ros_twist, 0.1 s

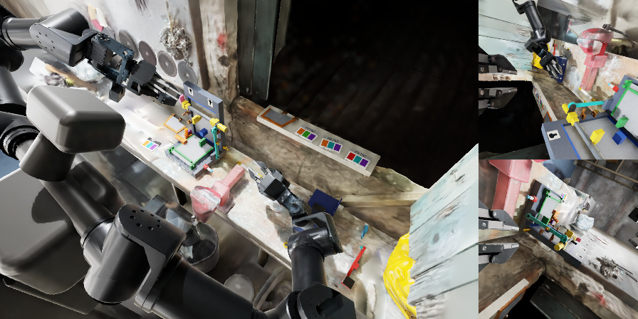R 440 -166 153, 26 95 -15, 84 -15 52, 19. L 351 77 369, 40 -74 -54, 88 47 0, 20. Camera 12 -461 824, 48 41 -77, 65 -76 0

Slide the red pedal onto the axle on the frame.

right_twist: {linear: {x: -0.006, y: -0.037, z: 0.016}, angular: {x: -0.07, y: -0.14, z: -0.05}}
right_gripper: {position: 0.019}
left_twist: {linear: {x: 0.000, y: 0.000, z: 0.000}, angular: {x: 0.00, y: 0.00, z: 0.00}}
left_gripper: {position: 0.021}
